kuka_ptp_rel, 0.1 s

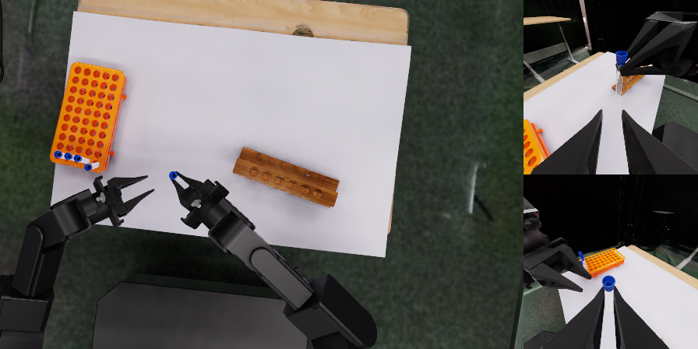R joints -37 20 48 -99 -43 2 38, 487 45 217, 55 77 -33, 81 -58 -1, 12. L joints 21 -24 -13 95 46 -40 -48, 466 114 183, 51 -78 -37, -84 -55 0, 27. Camera 469 -128 1507, 4 1 -100, 12 -99 0

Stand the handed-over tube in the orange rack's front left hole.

R: PTP_REL {A1 -0.57, A2 -0.28, A3 0.36, A4 1.08, A5 -0.37, A6 1.91, A7 -0.73}
R: GRIP(5.2)
L: GRIP(28.3)
